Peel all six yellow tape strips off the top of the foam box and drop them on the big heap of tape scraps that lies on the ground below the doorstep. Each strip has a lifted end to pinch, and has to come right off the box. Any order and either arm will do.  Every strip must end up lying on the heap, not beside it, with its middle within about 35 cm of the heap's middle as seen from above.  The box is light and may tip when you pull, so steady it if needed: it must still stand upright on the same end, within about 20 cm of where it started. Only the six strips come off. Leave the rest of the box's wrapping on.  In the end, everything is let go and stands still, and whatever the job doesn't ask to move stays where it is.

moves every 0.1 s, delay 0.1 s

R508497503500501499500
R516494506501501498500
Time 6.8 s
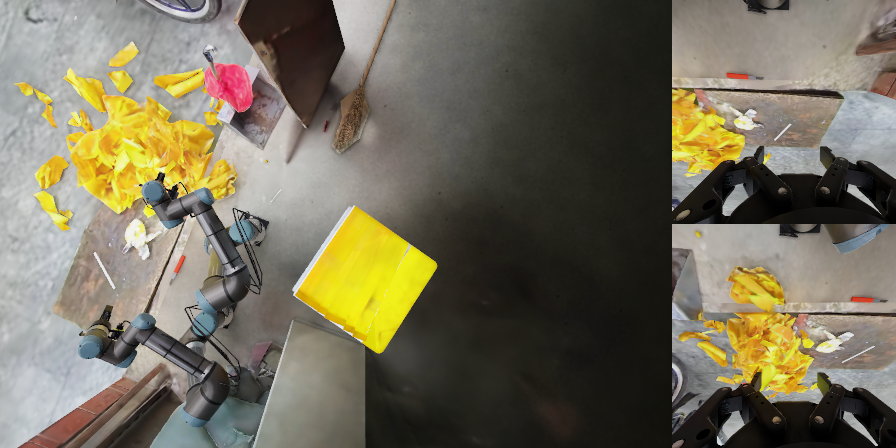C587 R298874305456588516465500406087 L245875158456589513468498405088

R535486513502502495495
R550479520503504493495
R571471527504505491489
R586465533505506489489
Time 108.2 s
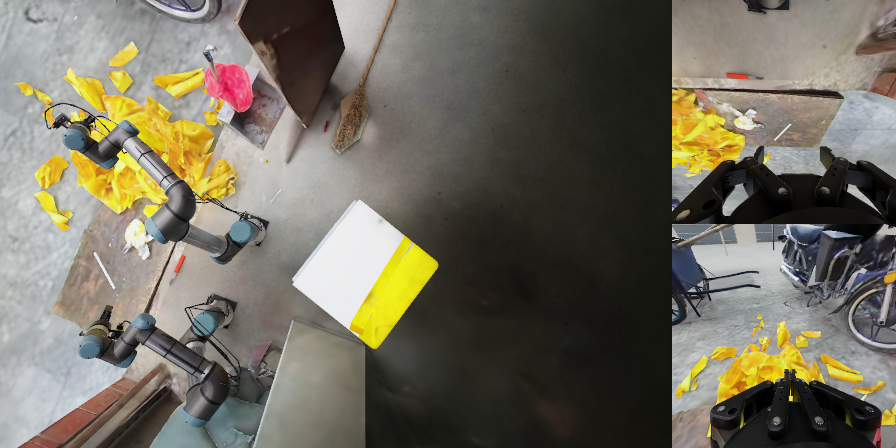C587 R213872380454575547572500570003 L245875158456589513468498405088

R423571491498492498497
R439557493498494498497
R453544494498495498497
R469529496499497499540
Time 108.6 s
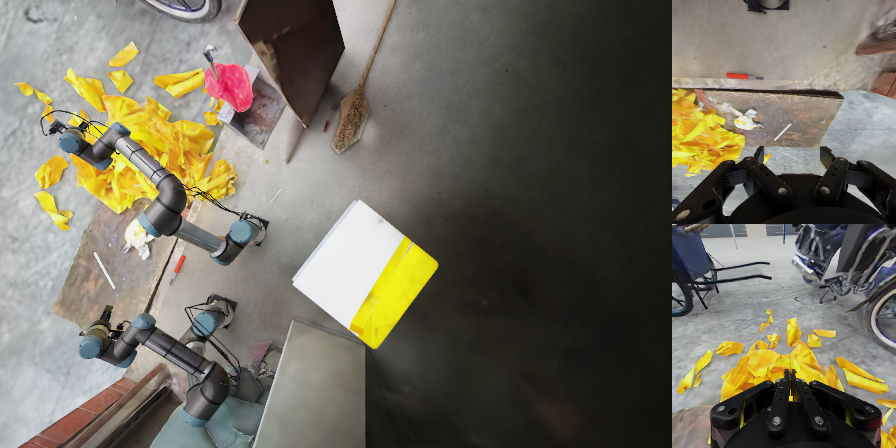C587 R192891377452577542566500575003 L245875158456589513468498405088

R481518498499498499540
R490510499500499500540
R495506500500499500540
R497503500500500500528
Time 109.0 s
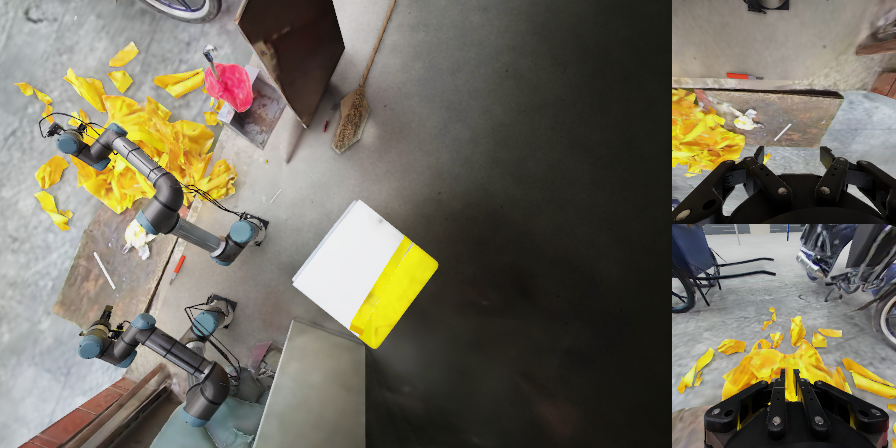C587 R186897376452578541565500576023 L245875158456589513468498405088

R498502500500500500513
R499502500
hold
hold
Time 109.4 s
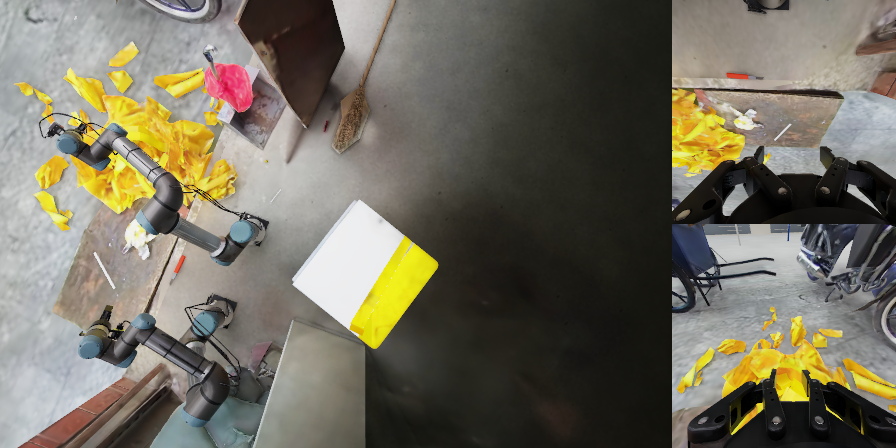C587 R186897376452578541564500577043 L245875158456589513468498405088

hold
hold
hold
hold
hold
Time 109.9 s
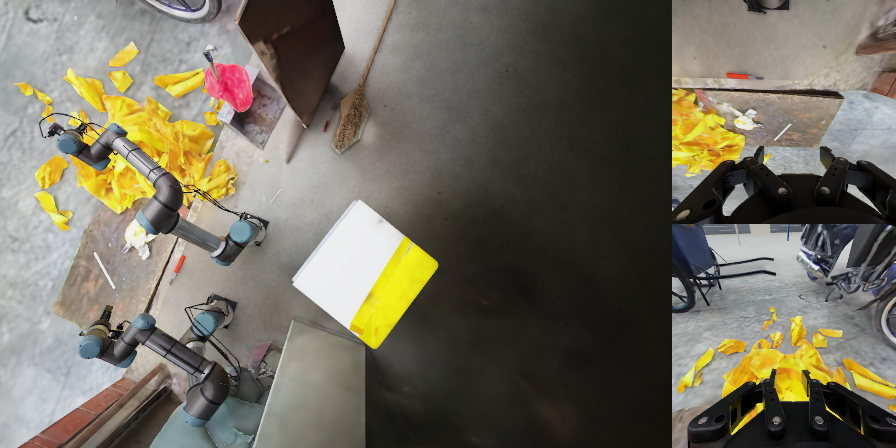C587 R186897376452578541564500576043 L245875158456589513468498405088

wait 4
R509496499500501500500
R518494497499503500500
R539488495499506500500
R558481493498509500500
R581474490498512499500
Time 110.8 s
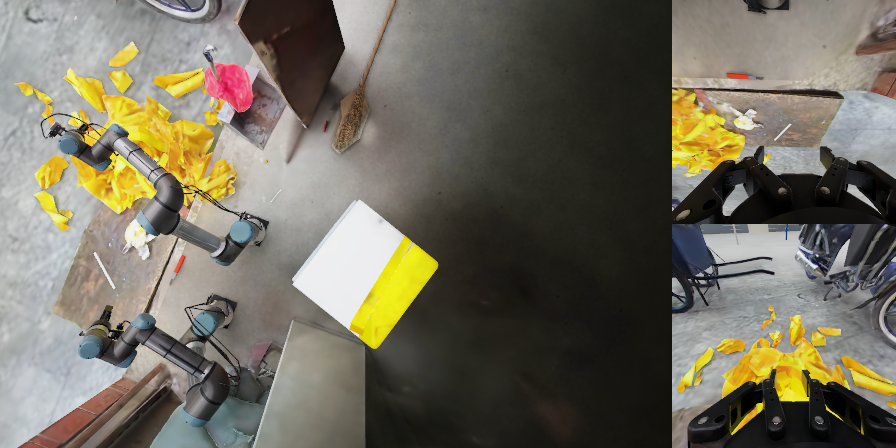C587 R189896376453578541566500575043 L245875158456589513468498405088

R598469488497514499500
R611466486497516499500
R619464485496517499500
R623464483496518499500
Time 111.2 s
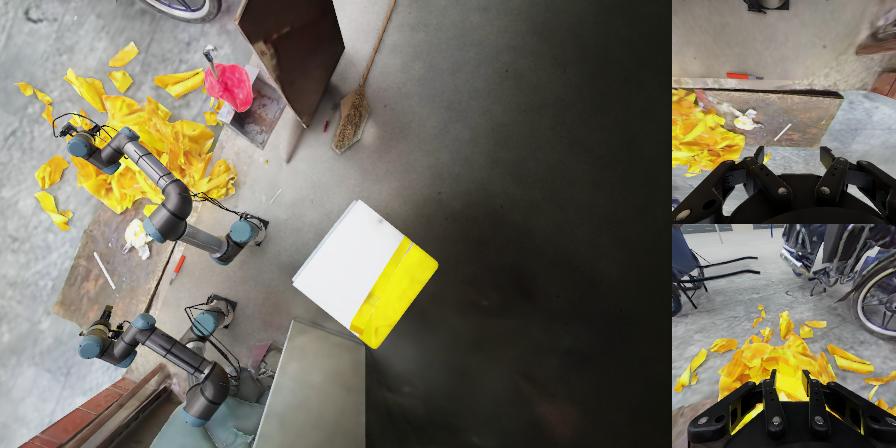C587 R211889374458579545574501567043 L245875158456589513468498405088

R624464483496518499500
R625464482496518499500
R625465482496518499500
R625465482496519499500
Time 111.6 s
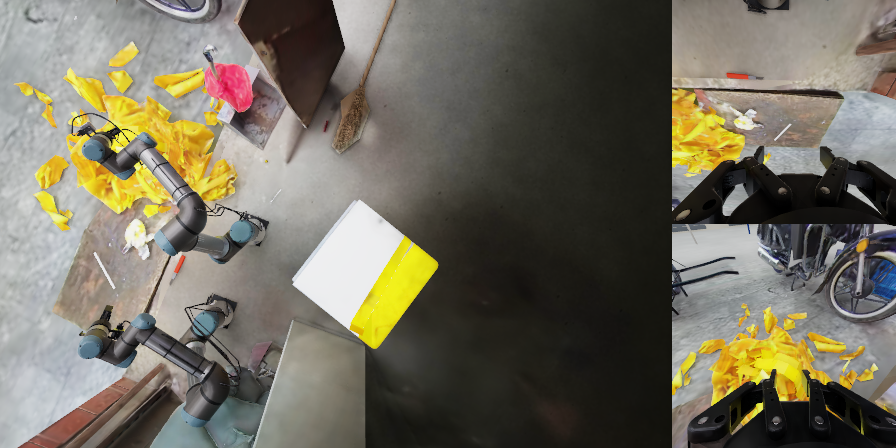C587 R240880370466581548583503556043 L245875158456589513468498405088

R625465482496519499500
R625465482496519499500
R625464482496519499500
R625464482496518498500
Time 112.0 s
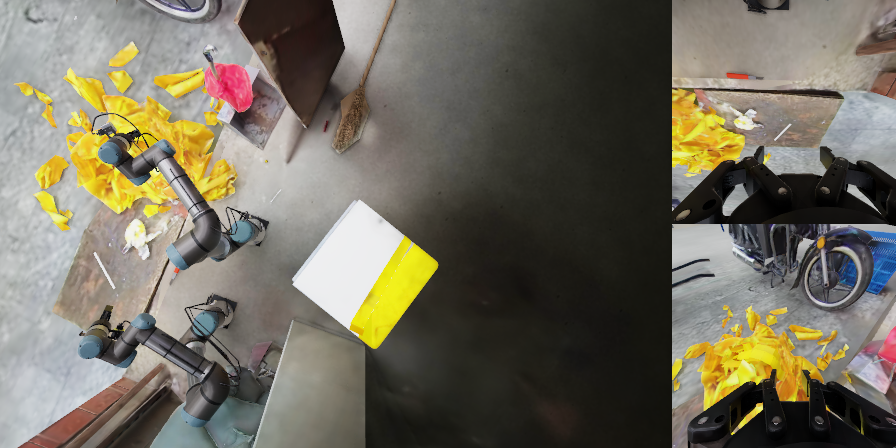C587 R270871367474583550591503542043 L245875158456589513468498405088

R624465481496518499500
R624465481496518499500
R624465481497518499500
R623465481497518499500
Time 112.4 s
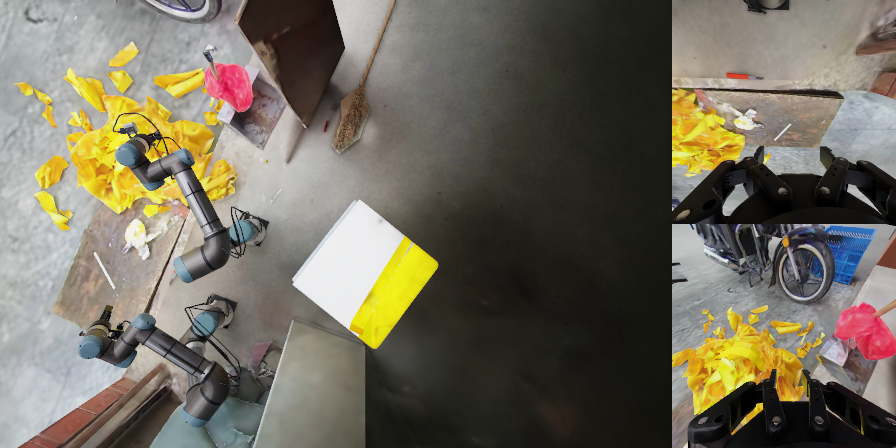C587 R300862364482585550596504528043 L245875158456589513468498405088

R623465480496518499500
R623465480496518499500
R623464480496519499500
R622463479496519499500
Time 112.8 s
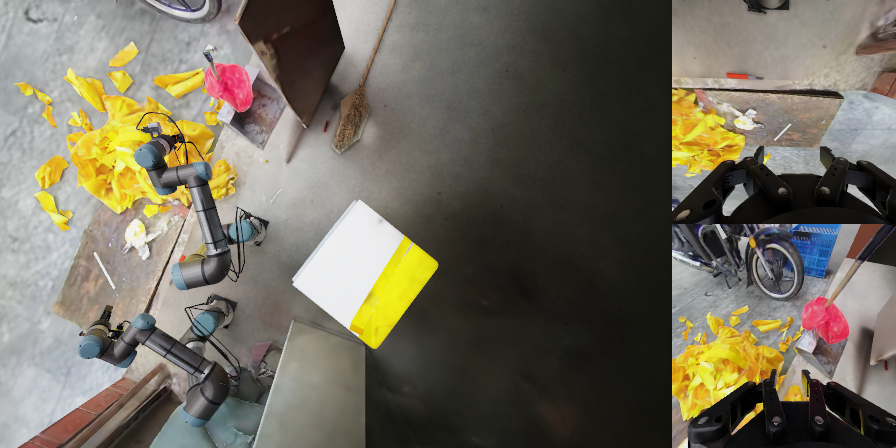C587 R330854360491586550599503513043 L245875158456589513468498405088

R622463479497519499500
R621462477497519499500
R621462474497520499500
R619461469497521498500
